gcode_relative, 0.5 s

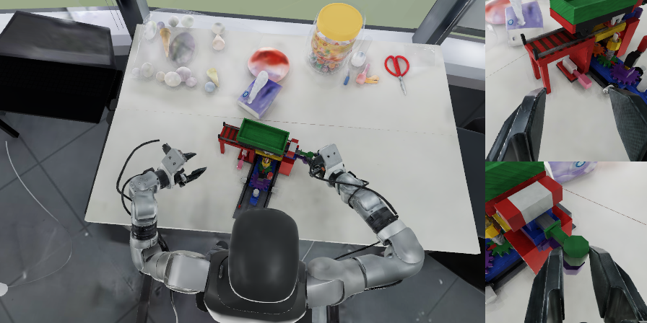R 357 -143 126, 71 49 -51, 57 -82 0, 19. L 296 177 158, 63 -68 -38, -74 -68 0, 47. Camera -41 37 993, 39 2 -92, 9 -100 2

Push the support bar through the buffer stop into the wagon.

T1 G91 G1 X2.6 Y11.6 Z0.0 A0.0 B0.0 C0.0 S5.0
T2 G91 G1 X0.0 Y0.0 Z0.0 A0.0 B0.0 C0.0 S48.0
